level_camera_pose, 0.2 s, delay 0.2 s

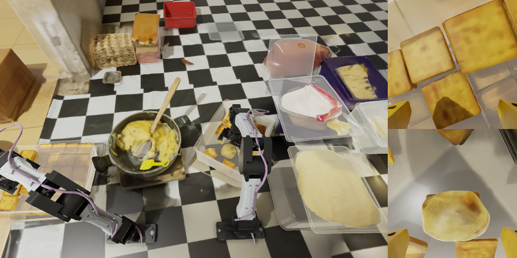R 202 910 500, -2 100 -7, 87 -1 -50, 81. L -683 798 283, -50 86 8, 35 11 93, 74. Camera 967, 1 83 55, 100 -1 0
R550727375498600493587499450081 L329700321450586508535511593074

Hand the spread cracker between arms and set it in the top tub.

R550727375498600493586499450080 L331707317451586486495514599074
